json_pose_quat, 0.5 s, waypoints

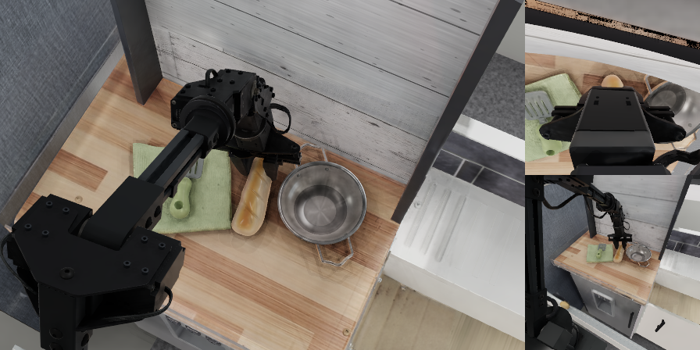R 375 18 25, 0 -17 -99, 23 -96 16, 24. Camera 89 -133 761, 35 18 -92, 46 -89 0
{"arm": {"position": [0.375, 0.018, 0.025], "rotation": [0.083, 0.990, 0.115, -0.011], "gripper": 0.024}}

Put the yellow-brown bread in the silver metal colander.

{"arm": {"position": [0.375, 0.023, 0.048], "rotation": [0.079, 0.990, 0.116, -0.015], "gripper": 0.000}}
